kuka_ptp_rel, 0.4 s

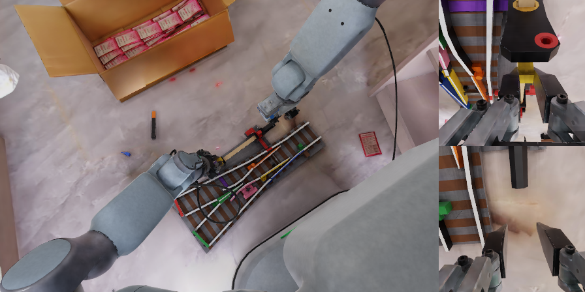R joints 29 80 -128 94 78 -31 -2, 340 -174 104, -1 -15 -99, 100 4 -1, 31. L joints 7 -43 82 -91 144 -14 -16, 326 84 86, 3 -50 -87, 100 6 0, 14. Camera 151 199 1089, 21 -14 -97, -55 -84 0

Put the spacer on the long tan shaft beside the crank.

R: GRIP(31.4)
L: PTP_REL {A1 0.23, A2 -0.26, A3 0.04, A4 0.46, A5 0.03, A6 0.25, A7 0.06}
L: GRIP(0.0)
